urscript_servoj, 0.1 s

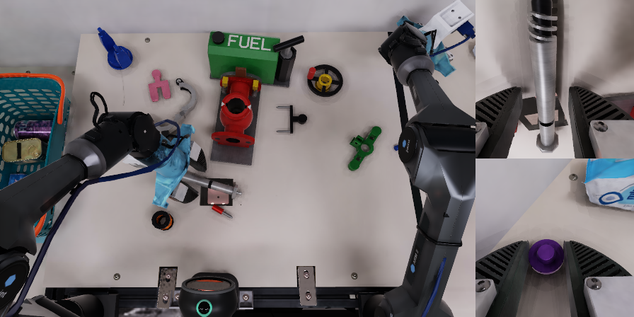R joints -5 146 -115 -62 47 92, 588 -488 20, 42 -68 -60, -85 -53 1, 31. L joints -26 105 -60 -24 50 -82, 263 79 17, -8 -30 -95, 96 -29 1, 45. Camera 106 -15 709, 28 1 -96, 0 -100 -1
servoj([-0.0946, 2.5412, -2.0099, -1.0876, 0.8174, 1.6105]) # right
rq_move(170) # right
servoj([-0.4456, 1.8306, -1.0503, -0.4181, 0.8674, -1.4255]) # left
rq_move(134) # left

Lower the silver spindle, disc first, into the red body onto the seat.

rq_move(255) # right
servoj([-0.4553, 1.8362, -1.0481, -0.4219, 0.8533, -1.4219]) # left
